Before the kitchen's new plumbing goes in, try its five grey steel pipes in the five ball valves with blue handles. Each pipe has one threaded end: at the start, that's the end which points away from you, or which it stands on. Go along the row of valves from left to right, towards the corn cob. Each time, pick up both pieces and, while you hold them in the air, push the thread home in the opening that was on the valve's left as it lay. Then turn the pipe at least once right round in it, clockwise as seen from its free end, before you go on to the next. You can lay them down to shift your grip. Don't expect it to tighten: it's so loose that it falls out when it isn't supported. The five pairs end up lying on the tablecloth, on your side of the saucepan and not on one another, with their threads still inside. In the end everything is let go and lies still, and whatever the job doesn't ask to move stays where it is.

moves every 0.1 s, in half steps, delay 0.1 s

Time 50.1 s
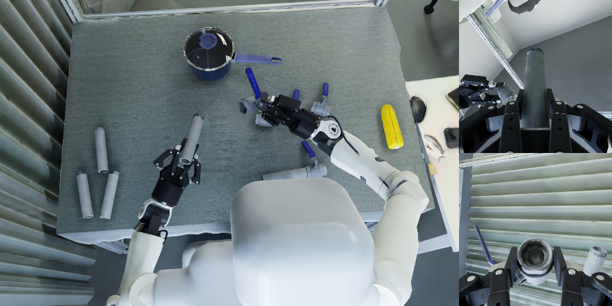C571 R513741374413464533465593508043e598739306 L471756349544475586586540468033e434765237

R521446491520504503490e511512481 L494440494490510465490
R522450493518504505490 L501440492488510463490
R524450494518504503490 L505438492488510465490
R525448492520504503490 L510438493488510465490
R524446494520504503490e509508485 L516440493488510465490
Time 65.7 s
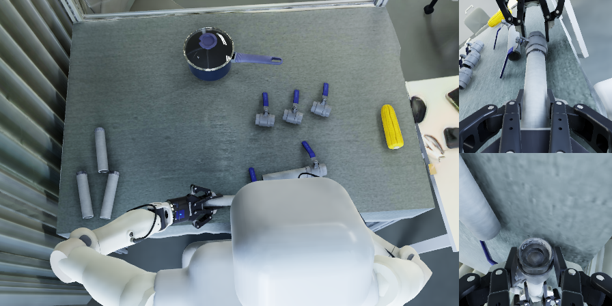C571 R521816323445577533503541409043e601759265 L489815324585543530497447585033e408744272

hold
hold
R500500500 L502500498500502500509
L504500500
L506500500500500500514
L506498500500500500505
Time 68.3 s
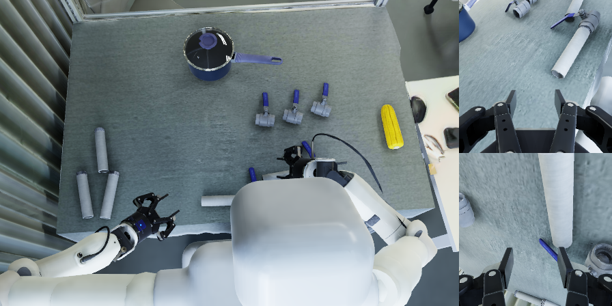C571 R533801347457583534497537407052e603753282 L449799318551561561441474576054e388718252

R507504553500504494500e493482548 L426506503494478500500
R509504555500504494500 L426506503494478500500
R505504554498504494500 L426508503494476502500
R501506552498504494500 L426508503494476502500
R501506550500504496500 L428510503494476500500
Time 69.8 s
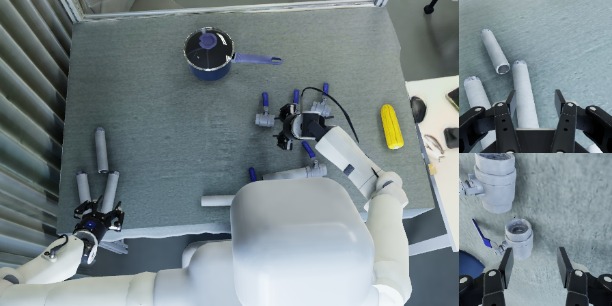C571 R533805381469588536491535407052e587743309 L403805320510565576404485525054e386711248

R501504518500502496500 L486504499500488500500
R503508514498504494500 L488504499500488500500
R503506514498504494500 L494506500500488496500
R503506514498504496500 L492504499500488498500
R503506514498504494500 L492504499500488498500
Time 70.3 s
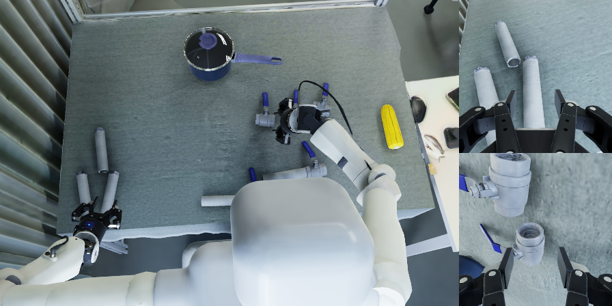C571 R532806385473589536490535407052e583741312 L400806320503564577402486515054e387713247

R503506512498504494500 L494504500500488498500
R503504508 L496504500500492498500
R506504502
R506504500
R506504500e506492504
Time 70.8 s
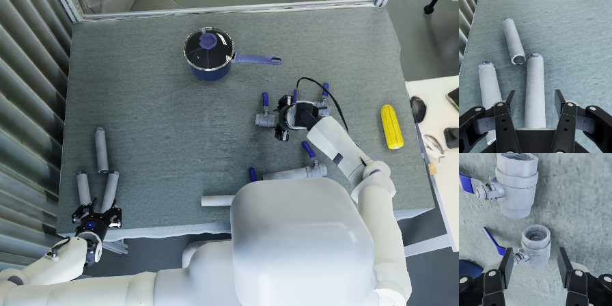C571 R532806387475590536489534407052e580740314 L399807320499564577401488509054e387714247

R506504500
R510502503
R506502500
R502502498
hold
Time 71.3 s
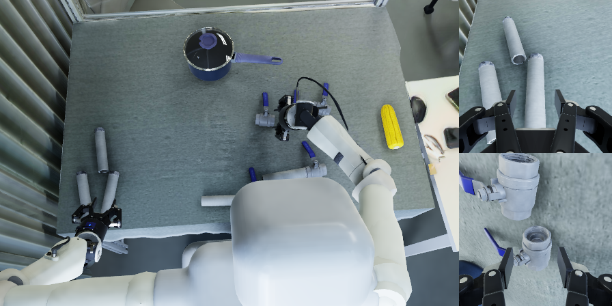C571 R533807387476590536489535407052e580739314 L399807320499564577401488509054e387714247

hold
hold
hold
R496516506 L498516506
R491530511 L497530512
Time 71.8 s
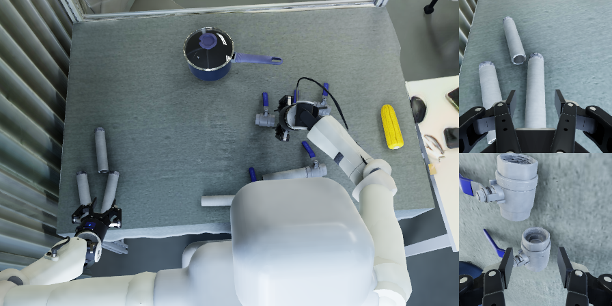C571 R533808387476590536489534407052e579739315 L398808320499564577401488509054e387715248

R487530509 L501530514
R492514505 L503518508
R494512506 L502514506
R494514508 L501516508
R492514505 L501516508
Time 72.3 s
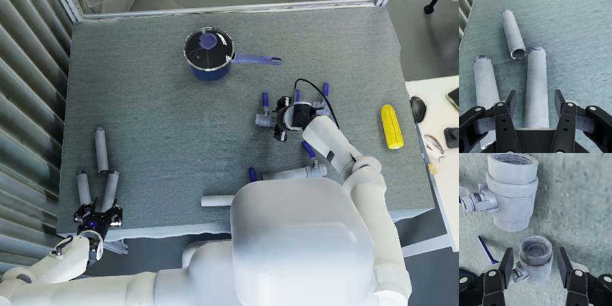C571 R531813389476590536489534407052e573738316 L398813322499564577401488509054e389720249

R494512506 L503514508
R494510504 L502510506
R494510504 L502510506
R494512506 L502512506
R494508504 L504510506
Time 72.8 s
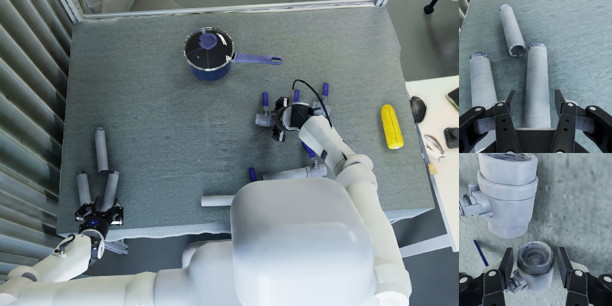C571 R531817390476590536489534407052e569738317 L398817324499564577401488509054e390723249

R494502502502500500460 L504504504502502500460
R496500500502500500460 L502500502502502500460
R498500498500500500460 L502500502500500500460
R498500498500500500460 L502500502500500500468
R498500500500498500460 L502500500500500500468
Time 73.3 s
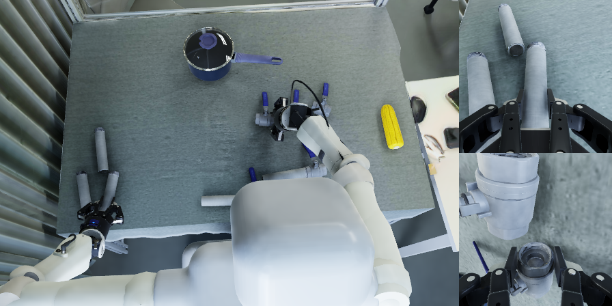C571 R530817391476590537488535407043e567737317 L398817324499564577401488509033e390724250

L502500500500500500468
hold
hold
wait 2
R500484498 L502472498
R500466496 L504446496
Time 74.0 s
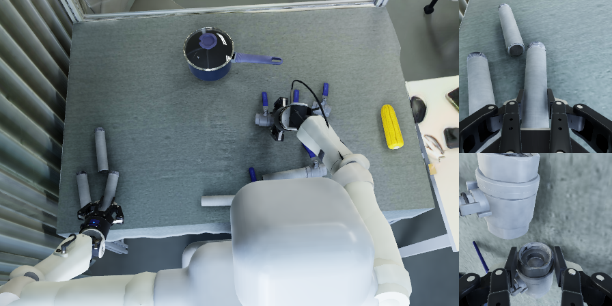C571 R530816390477590536490535407043e569737317 L399816324500564576401489509033e390723249

R502456500 L496442500506496494490
R504456500 L496452500511492485490
R502460500506498506490 L502466500514490475490
R500466502511494511490 L504472504516486471490
R502472500515492513490 L506474506516486469490
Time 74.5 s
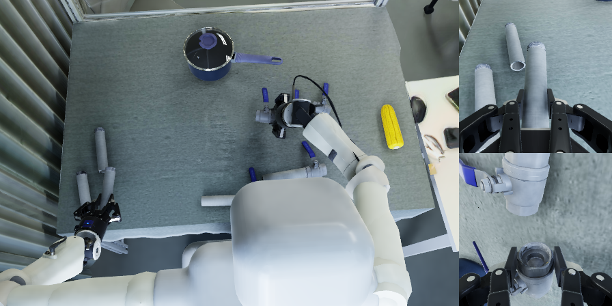C571 R530806390472588539491538408043e578738315 L401805324504557582400505501033e387716247

R502472500519492515490 L509474509514488467490
R504472500519490515490 L511470511514488467490
R504474500517490513490 L515468515514488467490
R504472500517492513490 L519466515514490465490
R502472498519490515490 L523464518514492465490
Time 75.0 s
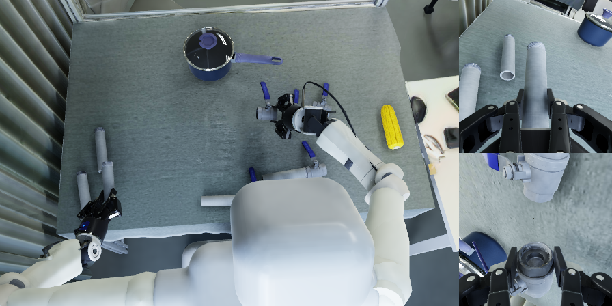C571 R530800389458576549493551414043e589739311 L405798327511544589408538493033e388716246

R504472498519490513490 L525464518512492465490
R504472496519492511490 L527462520510492463490
R502468496519492513490 L531460522510494463490
R502470496519490513490 L533458522510494463490
R504470496521490513490 L535456522510494463490
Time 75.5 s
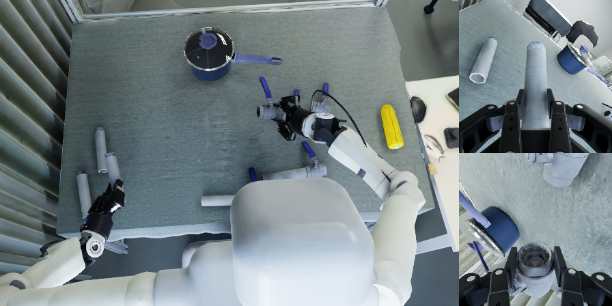C571 R530792389445561557494565424043e597740306 L414790331518531593426567492033e388717245

R504468496521492513490 L537456524509496460490
R504468494519492511490 L539456525509498460490
R502466494521492511490 L538452527508498462490
R502466496521492511490 L540450527506498462490
R504466494521492511490 L542450527507498460490
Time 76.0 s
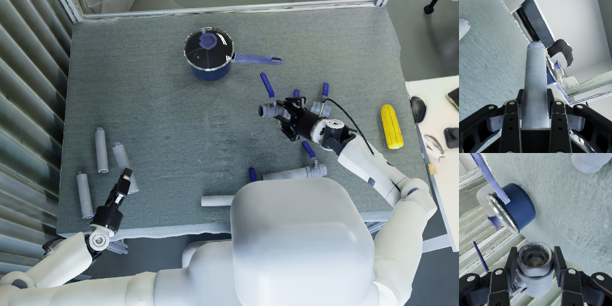C571 R530785387435544562492577437043e603740302 L424780337524519595455589493033e388719246

R504464494521494511490 L545448525507500460490
R504464494521494511490 L545448525507500460490
R505462492521492511490 L543446525507500460490
R505462492523494512490 L545448523505502460490
R504460494523494512490 L547446523505504460490
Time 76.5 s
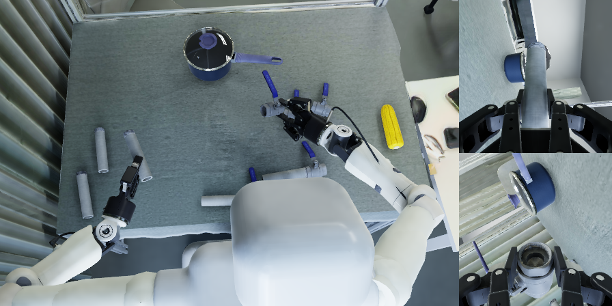C571 R531776386428525565488587453043e606741298 L436769342528507596490599495033e390723248

R505462492521494511490 L545446523505504460490e512530495
R506458494523496512490 L545446521503502460490e514534493
R505458492523496510490 L543452515501502460490
R505458490523494510490 L547450513501506460490
R507456490523496510490 L545446515502506462490
